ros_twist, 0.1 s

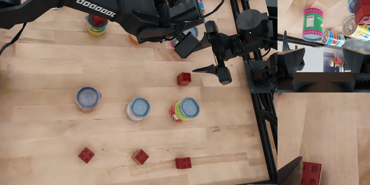R 31 -154 98, -5 69 -72, 100 8 0, 59. L 124 -86 137, 48 -60 -64, 78 62 -1, 79. Camera -232 206 697, 26 -27 -93, -9 -96 26

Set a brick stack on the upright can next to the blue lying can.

right_twist: {linear: {x: -0.100, y: -0.070, z: -0.079}, angular: {x: 0.00, y: -0.05, z: -0.34}}
right_gripper: {position: 0.060}
left_twist: {linear: {x: 0.022, y: -0.117, z: -0.051}, angular: {x: 0.14, y: 0.04, z: -0.98}}
left_gripper: {position: 0.079}
